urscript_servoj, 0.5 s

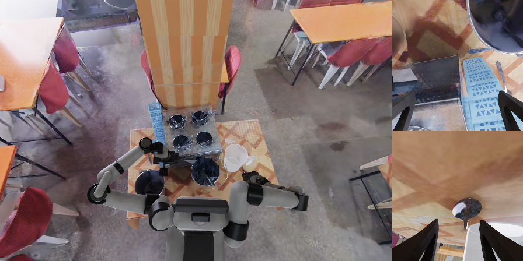R joints -31 76 -79 -100 -117 0 -15, 329 -330 36, 54 5 -84, -27 96 -12, 44. L joints 51 114 81 -133 13 -49 -82, 307 188 268, 1 1 -100, -2 100 1, 89. Camera -121 23 1398, 50 0 -87, 4 -100 2
servoj([-0.5387, 1.3281, -1.3773, -1.7457, -2.0444, -0.0004, -0.2635]) # right
rq_move(130) # right
servoj([0.8825, 1.9956, 1.4076, -2.3258, 0.2299, -0.8508, -1.4300]) # left
rq_move(3) # left

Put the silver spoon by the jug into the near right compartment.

servoj([-0.5155, 1.2768, -1.3717, -1.7106, -2.0620, 0.0028, -0.2967]) # right
rq_move(126) # right
rq_move(1) # left
